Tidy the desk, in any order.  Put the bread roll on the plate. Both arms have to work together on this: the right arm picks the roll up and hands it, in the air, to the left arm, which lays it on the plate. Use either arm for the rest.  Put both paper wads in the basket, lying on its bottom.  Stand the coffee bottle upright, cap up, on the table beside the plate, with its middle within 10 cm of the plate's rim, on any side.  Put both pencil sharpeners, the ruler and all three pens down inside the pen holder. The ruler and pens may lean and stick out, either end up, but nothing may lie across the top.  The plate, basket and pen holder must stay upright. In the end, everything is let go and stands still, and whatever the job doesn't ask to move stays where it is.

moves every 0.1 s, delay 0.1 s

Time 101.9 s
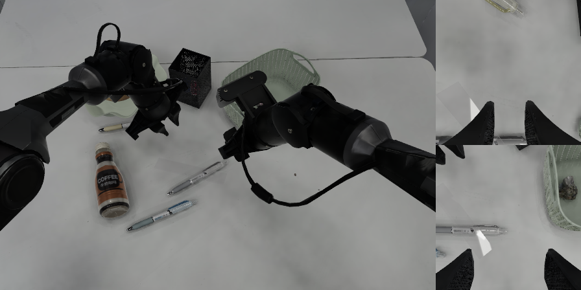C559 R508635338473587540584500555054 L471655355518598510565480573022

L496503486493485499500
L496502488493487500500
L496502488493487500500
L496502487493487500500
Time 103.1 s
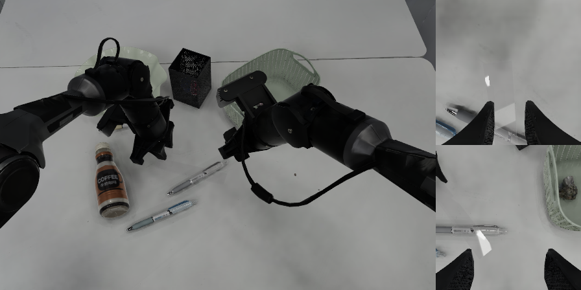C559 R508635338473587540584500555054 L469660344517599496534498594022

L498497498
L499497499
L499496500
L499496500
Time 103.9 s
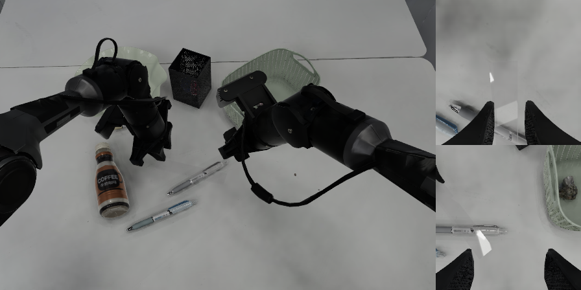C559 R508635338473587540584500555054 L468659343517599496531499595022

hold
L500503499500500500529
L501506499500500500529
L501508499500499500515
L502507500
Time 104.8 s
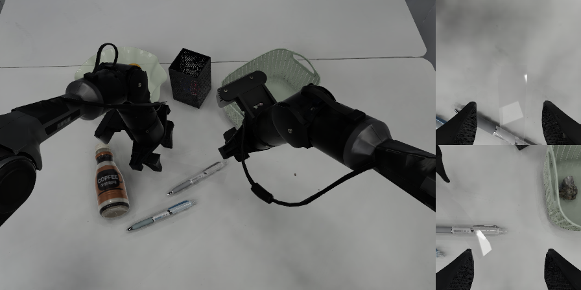C559 R508635338473587540584500555054 L467662341516599494530500595050

L502511502
L502512502
L502514502
L502516501
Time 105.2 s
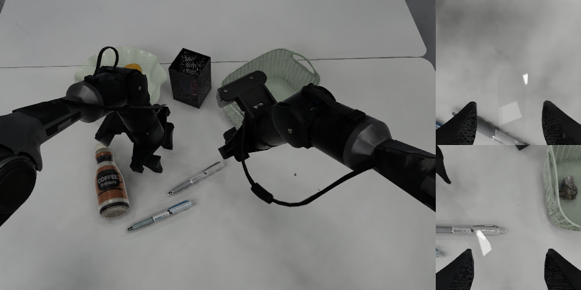C559 R508635338473587540584500555054 L468663341517598495529500596050

L502516501
L502516501
L503516501
L503516501
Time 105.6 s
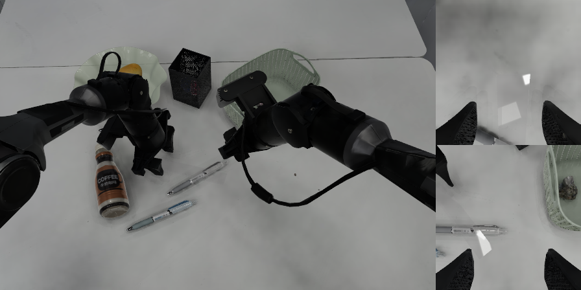C559 R508635338473587540584500555054 L468666341517598495528500596050

L503516501
L503516501
L503516501
L503517501
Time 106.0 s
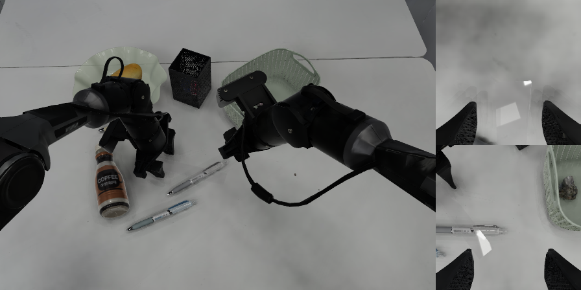C559 R508635338473587540584500555054 L468669341517598495528500596050

L503517500
L503514500
L503511500
L500500500500500500500
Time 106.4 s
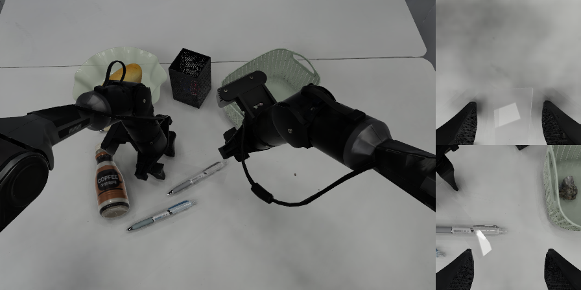C559 R508635338473587540584500555054 L468671341517598495528500596050

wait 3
L501501501500500500472
L501502501500500500472
L500502501500500500485
L500501501500500500493
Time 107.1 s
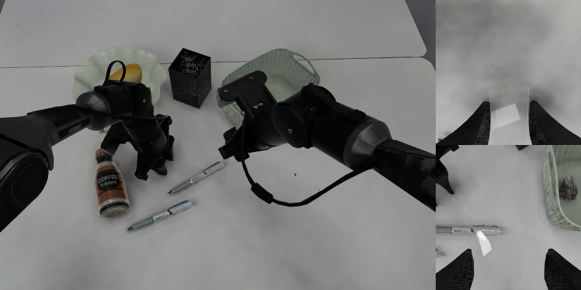C559 R508635338473587540584500555054 L468671341517598495528500596029

L501501500500500500493
L501501500500500500494
L500501501500500500504
L500501501500500500490
hold
L500501500500500500504
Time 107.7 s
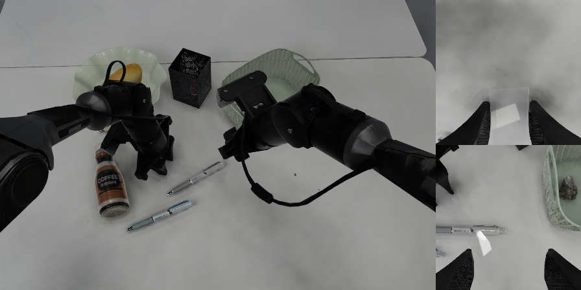C559 R508635338473587540584500555054 L468671341517598495528500596028

L499488501501501500500
L498476502
L499466506507506499500
L500458511513510498500
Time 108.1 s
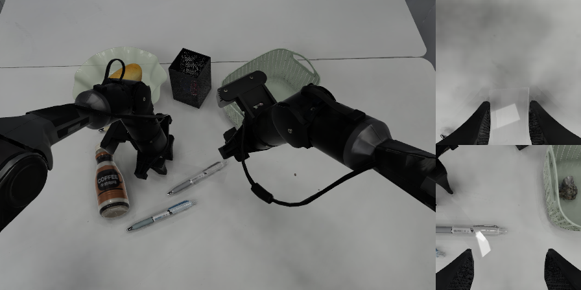C559 R508635338473587540584500555054 L468669341517598495528500596028

L501460516517514498500
L501466516519516499500
L502470517520517500500
L503471517521517500500
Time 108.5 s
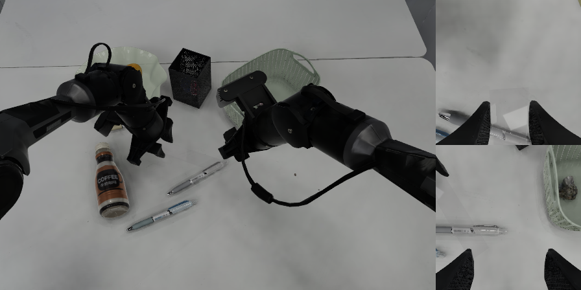C559 R508635338473587540584500555054 L468657346521597509540484590028

L504470517522518500500
L504469516522518501500
L504468517522517502500
L505467517522517503500
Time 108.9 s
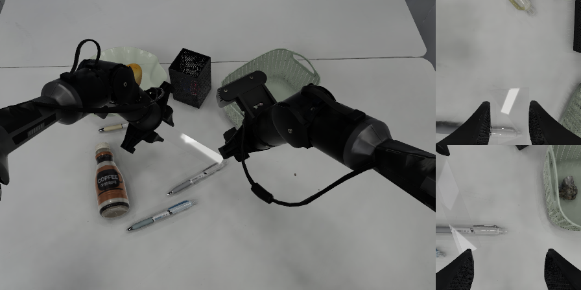C559 R508635338473587540584500555054 L469649352525594525555465576028

L505467517522517503500
L505467517522517504500
L505467517523516505500
L505466517523516505500
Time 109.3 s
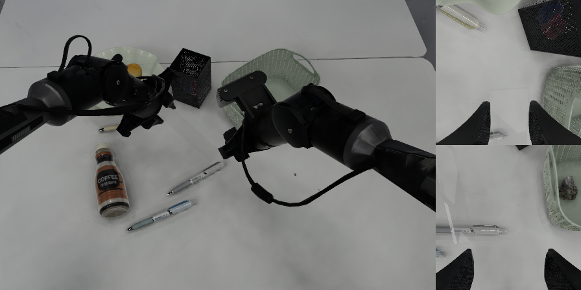C559 R508635338473588540584500555054 L471641358528587541567452557028

L506465517523515506500
L506465517523515506500
L505464516524515507500
L505464516524514507500
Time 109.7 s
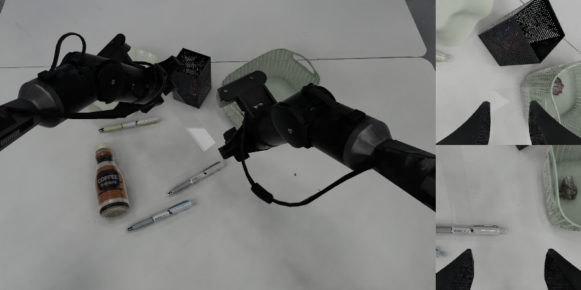C559 R508635338473588540584500555054 L472632364531578555577445534028

L506463516524514508500
L506463517524513509500
L506462516524513509500
L506460517525512509500
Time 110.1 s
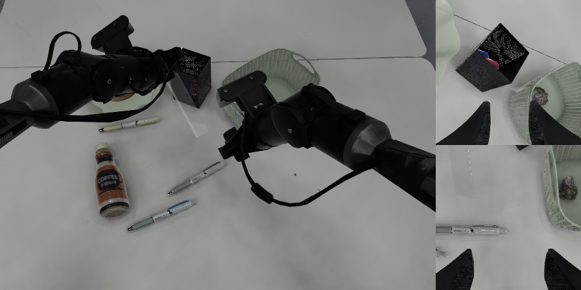C559 R508635338473588540584500555054 L473624369534567566584447510028

L506458517526511509500
L506456517526510509500
L506456518526510510500
L506455518526510511500
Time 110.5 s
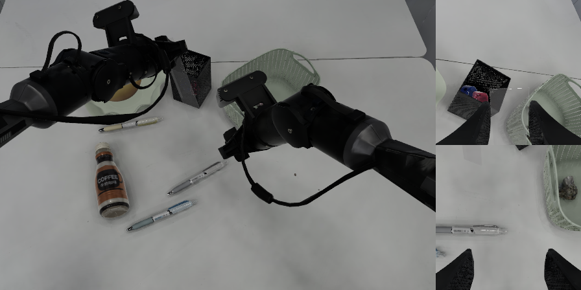C559 R508635338473588540584500555054 L475616375537554576589456488028

L507461521526509512500
L507469524525508513500
L507482527522507513500
L506491526519506513500
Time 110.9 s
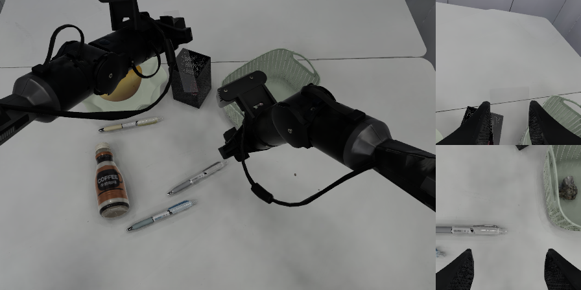C559 R508635338473588540584500555054 L478606382539538584591472470028

L505494523516505511500
L503493515512503507500
L503492513511502505500
L503491512510502505500
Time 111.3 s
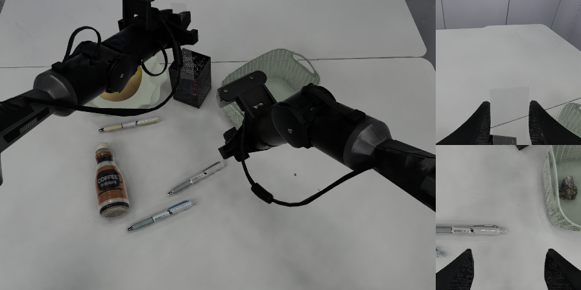C559 R508635338473588540584500555054 L479608388540532586592487462028

L502491512509502504500
L502491511509501504500
L502491510509501504500
L502491510509501504500
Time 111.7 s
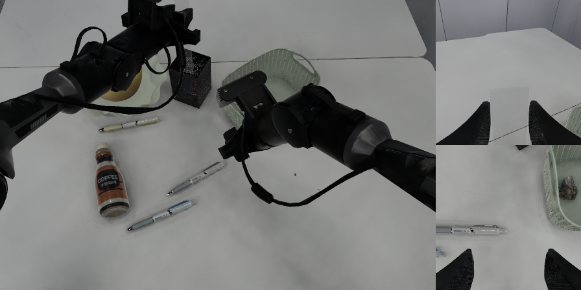C559 R508635338473588540584500555054 L480608391540528587591495460028

L502492510508501503500
L501491507506501502500
L500491504505501501500
L500490502504501500500
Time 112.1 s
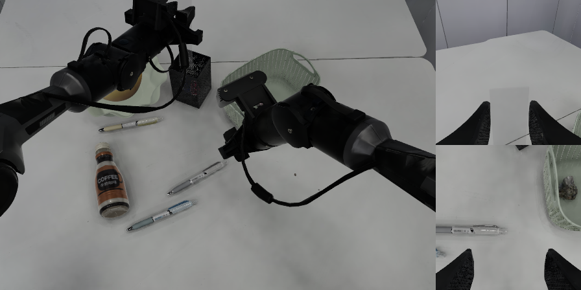C559 R508635338473588540584500555054 L481609394540526588591499459028

L500489502504501500500
L500490502504500499500
L500490501503500499500
L500492501
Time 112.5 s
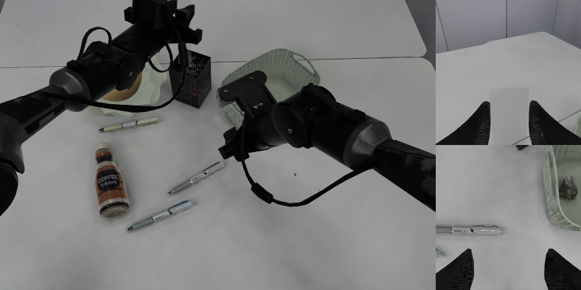C559 R508635338473588540584500555054 L481608394541524588591500458028

L500495501
L500496500
L500498500
hold
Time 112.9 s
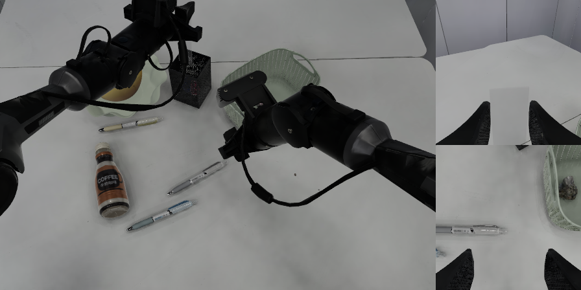C559 R508635338473588540584500555054 L481607394541523588591500458028

hold
L498514499501500500509
L497529499
L496540498
L496538498
L496535498
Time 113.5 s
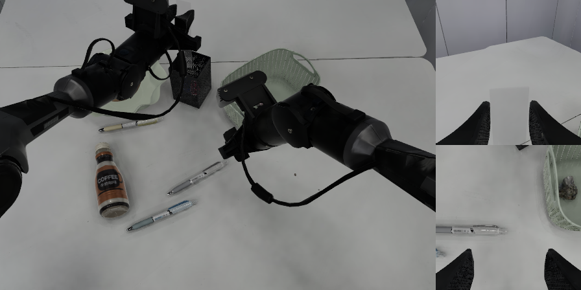C559 R508635338473588540584500555054 L480613394541520589591501458029

L496529498
L497527498
L497526498
L497523498
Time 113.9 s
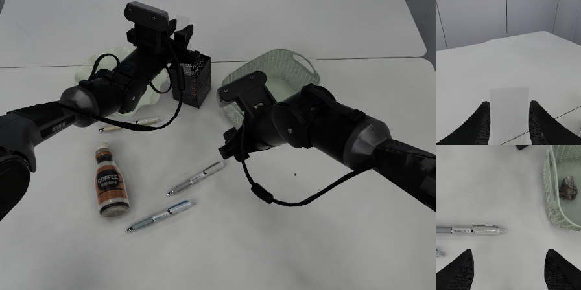C559 R508635338473588540584500555054 L479620394541520589591501458029

L497520499
L497518499
L498518498
L498518498
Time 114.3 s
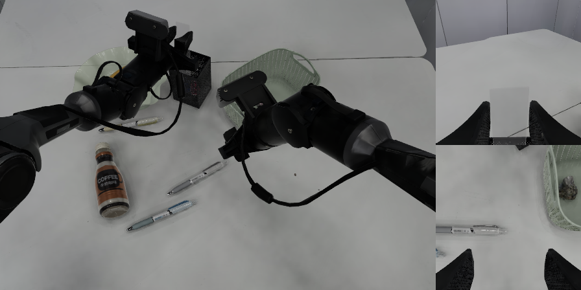C559 R508635338473588540584500555054 L479624394541520589591501458029

L498518498
L498515498
L498512498
L498510498
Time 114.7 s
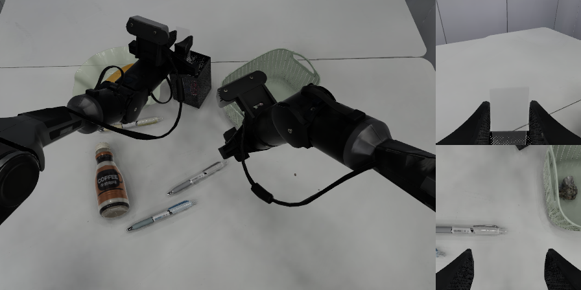C559 R508635338473588540584500555054 L479626394541520589591501458029

L498510498
L498508498
L499505499
L499502500
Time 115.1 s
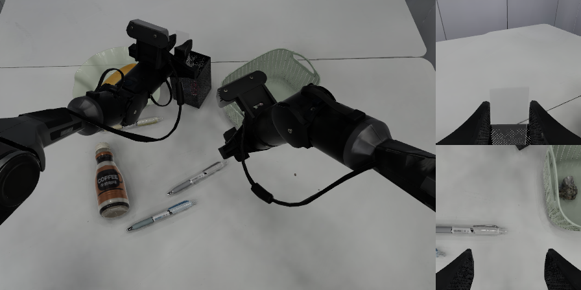C559 R508635338473588540584500555054 L478628393541521589591501458029

hold
hold
L500500500499499500518
L500500500499499500518
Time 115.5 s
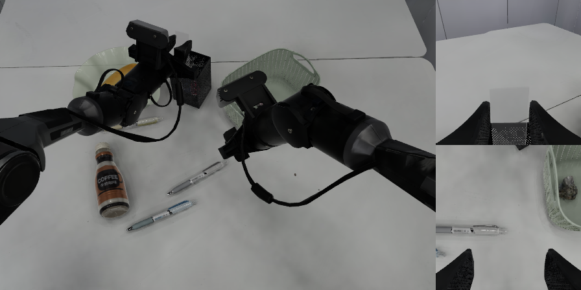C559 R508635338473588540584500555054 L478629393541522589591501458033

L501500500500500501509
hold
hold
hold
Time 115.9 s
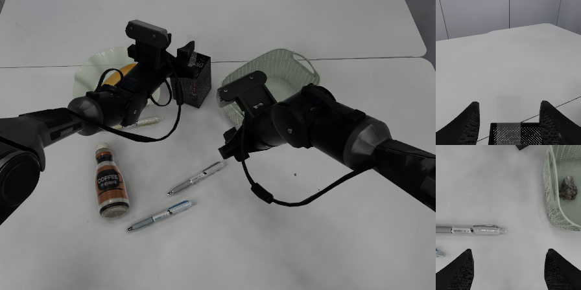C559 R508635338473588540584500555054 L477629393540522589591501459046

hold
hold
hold
hold
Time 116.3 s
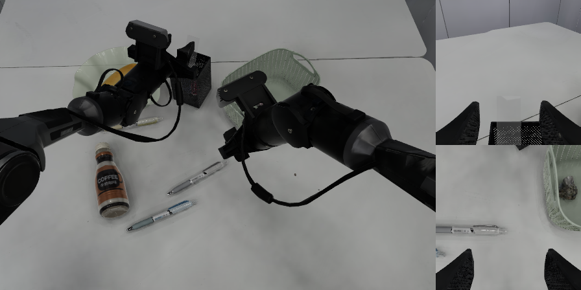C559 R508635338473588540584500555054 L477629393540522589591501459046

hold
R514498500502503501500 L497497493
R529496499505506503500 L494494486499500500500
R540493498507508504500 L493491480
R530492499506506504500 L495488485
R529491500507507504500 L499493483497501502500
